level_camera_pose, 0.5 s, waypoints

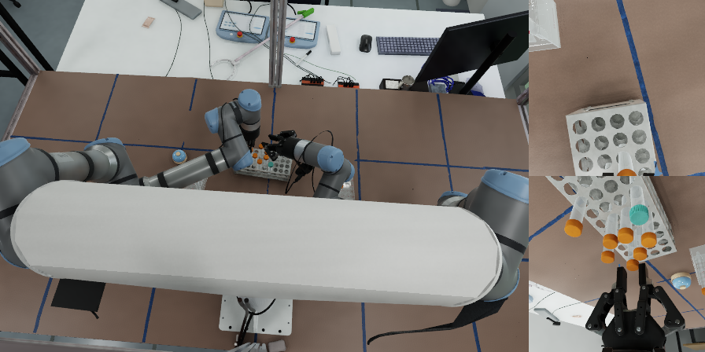R 17 1122 655, -65 55 53, -63 0 -77, 36. L -55 1254 702, -3 100 -2, 33 3 94, 29. Camera 1394, 0 91 42, 100 0 0
R504781414435555553437500423036 L486813425497600498533503594029

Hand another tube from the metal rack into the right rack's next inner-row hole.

L486816425497600498533503594029
